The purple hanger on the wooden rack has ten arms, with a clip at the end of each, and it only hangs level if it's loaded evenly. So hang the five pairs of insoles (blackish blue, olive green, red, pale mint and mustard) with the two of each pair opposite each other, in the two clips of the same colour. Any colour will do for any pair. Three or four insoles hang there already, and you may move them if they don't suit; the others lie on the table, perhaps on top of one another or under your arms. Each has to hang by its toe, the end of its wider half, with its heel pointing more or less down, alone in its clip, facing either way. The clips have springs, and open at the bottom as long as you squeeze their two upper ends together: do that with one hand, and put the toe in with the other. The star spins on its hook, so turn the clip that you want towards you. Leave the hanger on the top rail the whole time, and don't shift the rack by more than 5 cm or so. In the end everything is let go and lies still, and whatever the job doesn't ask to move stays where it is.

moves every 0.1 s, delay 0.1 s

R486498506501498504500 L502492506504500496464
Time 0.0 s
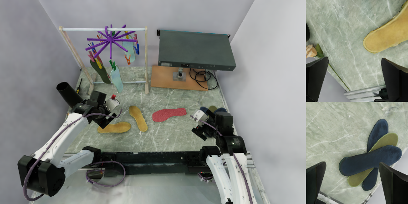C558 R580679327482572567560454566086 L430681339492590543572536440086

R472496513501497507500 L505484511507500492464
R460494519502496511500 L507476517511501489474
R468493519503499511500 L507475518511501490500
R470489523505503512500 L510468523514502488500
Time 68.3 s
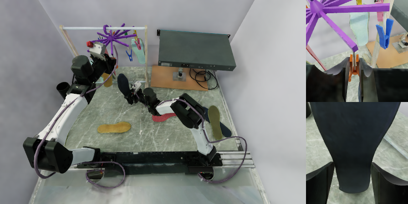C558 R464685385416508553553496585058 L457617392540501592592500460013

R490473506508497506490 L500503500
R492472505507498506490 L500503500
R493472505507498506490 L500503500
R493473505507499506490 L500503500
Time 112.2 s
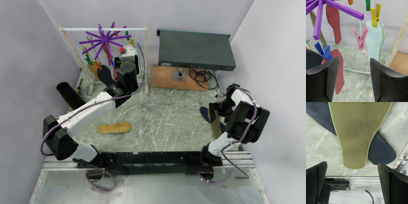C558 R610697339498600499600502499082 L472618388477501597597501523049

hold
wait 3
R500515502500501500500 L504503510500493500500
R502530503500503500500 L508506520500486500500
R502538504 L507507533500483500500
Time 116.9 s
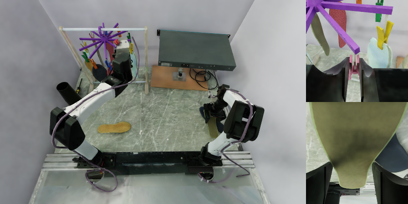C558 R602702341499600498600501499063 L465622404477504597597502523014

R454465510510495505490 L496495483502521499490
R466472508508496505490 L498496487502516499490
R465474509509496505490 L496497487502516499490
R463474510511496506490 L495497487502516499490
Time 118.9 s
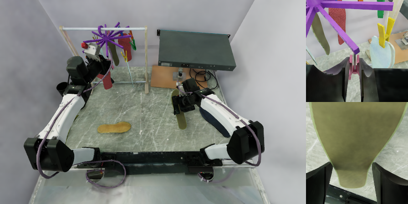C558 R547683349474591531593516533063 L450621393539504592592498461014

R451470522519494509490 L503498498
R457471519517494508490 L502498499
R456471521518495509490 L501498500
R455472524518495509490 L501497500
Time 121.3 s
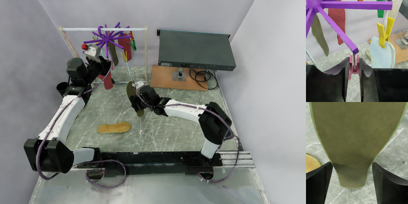C558 R480680364436553555569509572063 L450621392540502592592499460014

R448461523521491514490
R447463527522489514490
R450464529522489514490
R458461525520490513490
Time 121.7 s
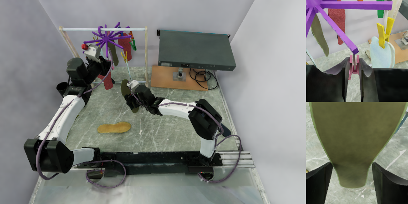C558 R470681370430544557565504576063 L451621392540502592592499460014

R464460526519491513490
R470460525518491513490
R472459528518492513490
R478461524516494511490
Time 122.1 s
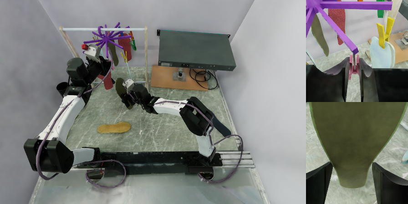C558 R462681376424535555558500581063 L451621392540502592592499460014

R480464520515494510490
R480463516514494510490
R480462516514494510490
R482464516513495509490
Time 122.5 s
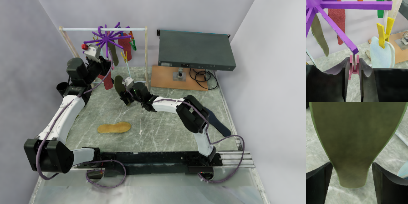C558 R459681380421530553555498583063 L451621392540502592592499460014

R484465516512496509490
R483465516512496509490
R483466515512496509490
R485466513512496508490
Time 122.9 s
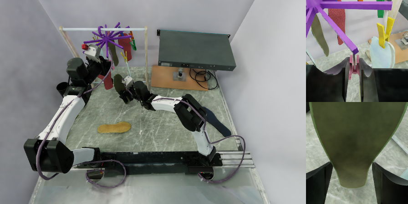C558 R458681383419527552554497584063 L451621392540502592592499460014

R487466510511497508490
R488465508510497507490
R488465507510498508490
R489465507510498507490
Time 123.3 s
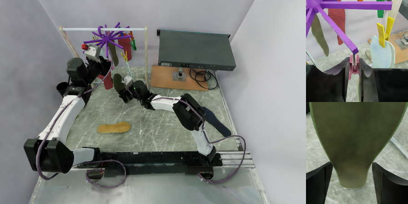C558 R457681384418525552552496585063 L451621392540502592592499460014

R490467507510498507490
R491471506508498506490
R494479504506499505490
R497490502503500502490
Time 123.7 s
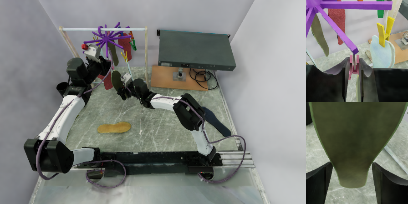C558 R454674386416517552551493585063 L451621392540502592592499460013

hold
R501503500
R501503499
R501503499
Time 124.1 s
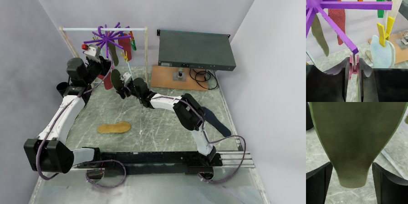C558 R454672387416515552551491585063 L451621392540502592592499460013

R501503499
R501503499
R501503499
R500503499
R500503499
R500503499
R500505499
R500508500
R500499500
R500491500
R499479500
R498467501
R498467501
R500472500
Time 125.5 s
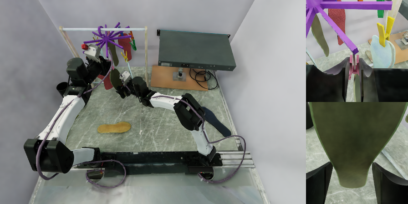C558 R453670387416517552551492586063 L451621392540502592592499460013

R502479498
R503480498
R502477499502500503490
R501477500503500504490
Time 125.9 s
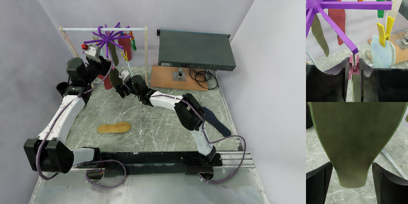C558 R453670387417520551551492586063 L451621392540502592592499460013

R500482500502500503490
R499491500
hold
R499502501
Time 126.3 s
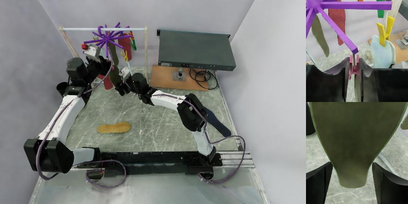C558 R453664387416516552551492586063 L451621392540502592592499460013

R499502501
R499502501
R499502501
R499502500
R499502500
R499502500
R499502501
R499502501
R499502501500500500516 L500501500499500500537
R499502500500500500516 L500500500499500500537
R499502500500500500516 L500501500499500500532
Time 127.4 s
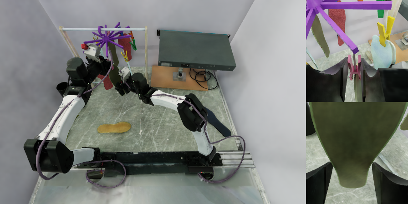C558 R453663387416516552551492585070 L451620392540501592592499460032

R500506500 L500506500
R501508500 L500513499496500500500
R501508500 L500514500495500500500
R501508499 L500514500495500500500
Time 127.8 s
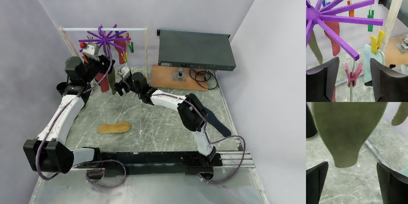C558 R453662387416515552551491585079 L451617392540498592592500460049

R500508499 L500514500495500500500
R500508499 L500514500496500500500
R501508499 L500512500496500500500
R501508500 L500511500
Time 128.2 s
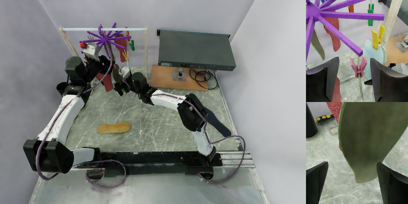C558 R453662387416515552551491585079 L451618392540500592592500460049

R501508500 L500508500
R501507500 L500506500
R511509488 L500503500
R521511477
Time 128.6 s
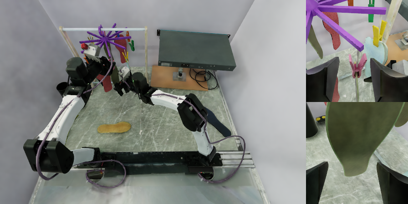C558 R453662387416515552551491585079 L451620392540502592592499460049

R530509467
R523484476503500503500
R515461474506498505500
R509457470507496505500
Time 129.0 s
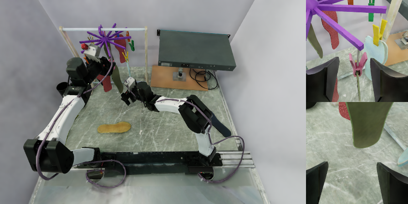C558 R462677379418526551551493586079 L451621392540502592592499460049

R512472462504495500500
R502487459501492493500 L493501502501508500500
R492497461498489487500 L485503503501517500500
R485506461496487481500 L476505503501524500500
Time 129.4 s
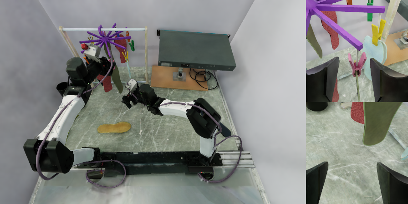C558 R465672371416524548548493587079 L451621392541502591591499459049

R483509461495485478500 L471505504501529500500
R481510461495484477500 L472498503503526500500
R483520460494483475500 L472488501506524500500
R486532459492483472500 L472483502507517501500
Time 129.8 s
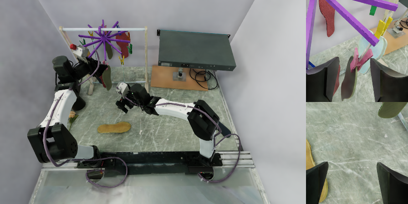C558 R458673360416540536535489593079 L438628394558506581581493442049

R489538457491483470500 L469483507507512502500
R492534458491484472500 L465485499507507502500
R494528460492485474500 L462486489507504502500
R498521465493487478500 L465488482506502502500
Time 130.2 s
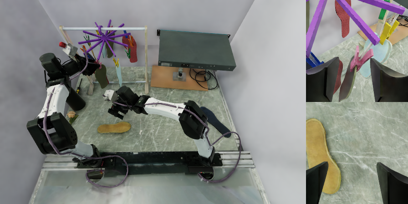C558 R451682351424561521519490598079 L428626395566503575575493434050

R499520467493487479500 L475484472505506502500
R500520467493487480500 L486482462503510501500
R499520468493487481500 L493479457503512501500
R499524466493487480500 L512478460502508501500
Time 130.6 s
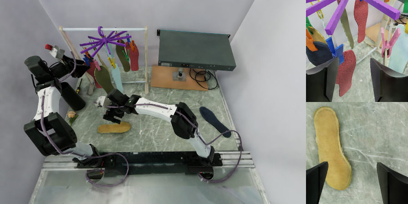C558 R448687344433574511508493599079 L417624389567501574574497433050

R500526464492487479500 L530482466500504500500
R501527465492487480500 L541488472498500499500
R507519471494490484500 L545493479497490498500
R513511478495492488500 L540497486497481498500
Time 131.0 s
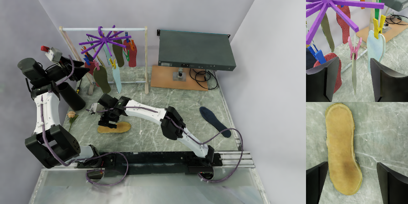C558 R443695337444583502498497600079 L425617379570500571571501430050

R516501485496495491500 L536501493496473497500
R510494490498496496500 L531501499496468498500
R506493492498496498500 L526503506495465498500
R506495492498496498500 L521507511494462498500
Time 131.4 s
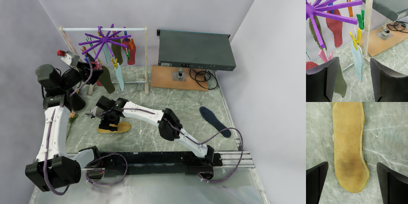C558 R445698334450586498496500600079 L443613373559498581581502441050

R505495493498497498500 L517511516494460498500
R503494494 L513512519494458499500
R500494497 L507510520495458500500
R499496498 L501507521497461500500
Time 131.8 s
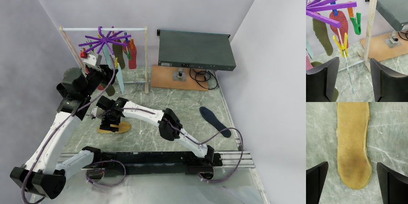C558 R447697333452587495493502600079 L459614374538500593593499462050

R499497499 L495499520499464500500
R498497499 L487487515503472499500
R498497500 L489477511506477498500
R498497500 L493475509507482497500
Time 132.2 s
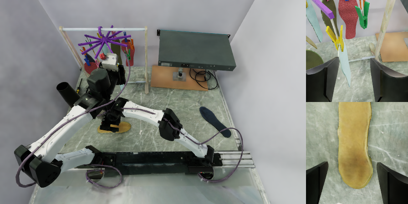C558 R447697332452588495493502600079 L463621378512508599599502488050

R498497501 L500476509506485497500
R499497501 L505481508505488497500
R499497501 L503483508505489497500
R499498501 L503483507505490497500
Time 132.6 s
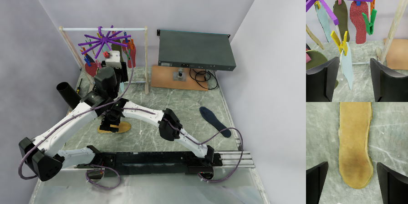C558 R447697332452588495493502600079 L464619380499506600600503500050

R499498501 L503482507505491497500
R499498501 L504482507505492497500
R499498501 L502483505504494497500
R499498501 L500484504504495497500
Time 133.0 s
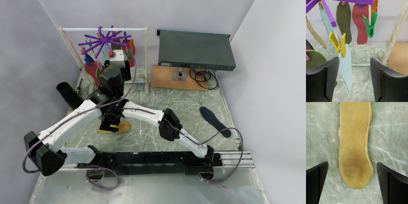C558 R447697332452588495493502600079 L466619381493505600600503507050

R499498501 L499484503504497497500
R499498501 L500485503504498497500
L501486503504499497500
R499498501 L502486503503499497500
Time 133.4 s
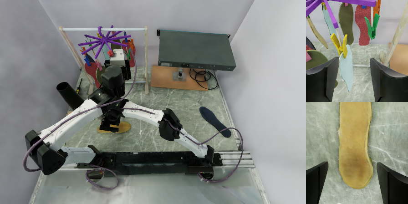C558 R447697332452588495493502600079 L465618382490504599599503510050

L502488502503499498500
L502492501
hold
hold
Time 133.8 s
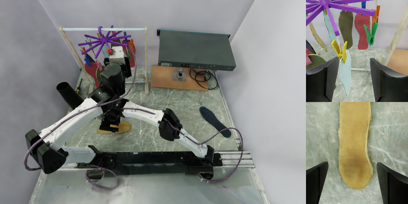C558 R447697332452587495493502600079 L466615382489501599599500511050

hold
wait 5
R498511500500500500507
R496521499500500500507
R495528499500501500505
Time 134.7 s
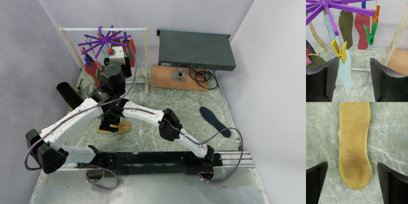C558 R446697333450587495493501600083 L466615382489501599599500511050

R498530498
R500531497499501497500
R500529497499501497500
R502533496499501496500
